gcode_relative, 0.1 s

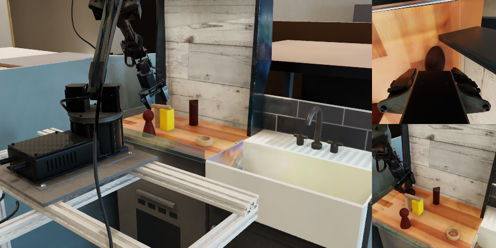R 392 238 56, 29 -13 -95, 95 -10 30, 53. Camera -396 -559 329, 72 63 -29, 65 -76 0

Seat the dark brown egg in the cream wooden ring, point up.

G91 G1 X0.0 Y0.0 Z0.0 A0.0 B0.0 C0.0 S53.7
